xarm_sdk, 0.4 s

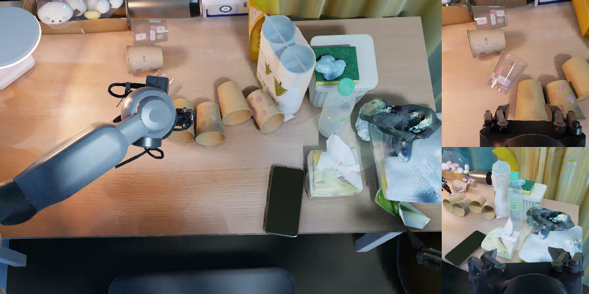R 292 -455 233, 75 30 -59, 39 -92 3, 89. L 576 38 106, 37 -7 -93, -13 -99 2, 62. Camera 111 -51 1336, 30 -1 -95, -4 -100 0
right.set_servo_cartesian([292.0, -454.8, 233.4, 176.8, -53.6, 25.8])
right.set_gripper_position(850)
left.set_servo_cartesian([575.9, 37.8, 105.5, 178.7, -22.3, -7.2])
left.set_gripper_position(592)

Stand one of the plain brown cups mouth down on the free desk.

left.set_servo_cartesian([584.9, 33.2, 102.4, 179.8, -17.8, -6.6])
left.set_gripper_position(588)
